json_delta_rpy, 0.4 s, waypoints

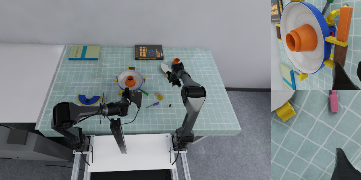R 410 -303 82, 13 -10 -99, -84 -54 -6, 27. L 247 24 170, 70 -7 -71, -71 7 -70, 26. Camera -194 -8 968, 52 -2 -85, -1 -100 2

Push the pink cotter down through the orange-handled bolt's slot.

{"right": {"position": {"x": 27.0, "y": -20.1, "z": -8.1}, "rotation": {"roll": -5.1, "pitch": -1.5, "yaw": 4.4}}, "left": {"position": {"x": -0.2, "y": 0.3, "z": -0.1}, "grip": 0.25}}
